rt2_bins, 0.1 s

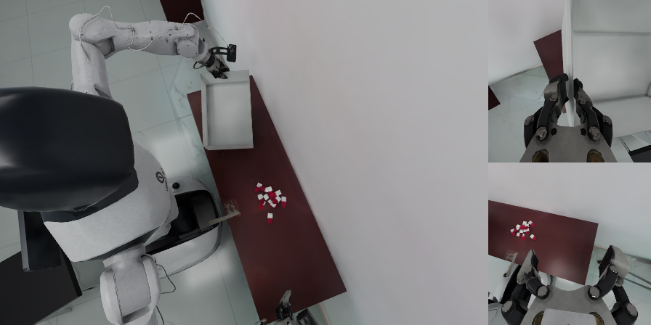R 400 -490 313, 77 23 -60, 26 -96 -4, 120. L 456 479 217, 49 -14 -86, -32 -95 -3, 7. Camera 305 -214 1112, 10 28 -96, 94 -34 0

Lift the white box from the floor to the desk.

0 128 128 128 128 128 128 0 127 136 119 128 131 135 255
